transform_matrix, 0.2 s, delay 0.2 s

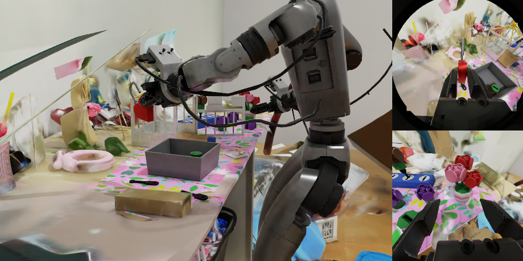R 147 -344 50, 82 -45 -35, -48 -88 0, 75. L 284 314 186, 77 -49 -42, -54 -84 0, 16. Camera -66 1226 368, 26 -94 -24, -96 -26 0
right matrix: 0.305 -0.478 0.824 0.147 -0.162 -0.878 -0.450 -0.344 0.939 0.004 -0.345 0.050; gripper: 0.075
left matrix: 0.356 -0.536 0.765 0.284 -0.229 -0.844 -0.485 0.314 0.906 -0.002 -0.423 0.186; gripper: 0.016

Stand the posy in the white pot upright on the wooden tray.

right matrix: 0.317 -0.422 0.849 0.152 -0.140 -0.906 -0.398 -0.354 0.938 0.007 -0.346 0.048; gripper: 0.076
left matrix: 0.356 -0.536 0.765 0.284 -0.228 -0.844 -0.485 0.314 0.906 -0.001 -0.423 0.186; gripper: 0.000
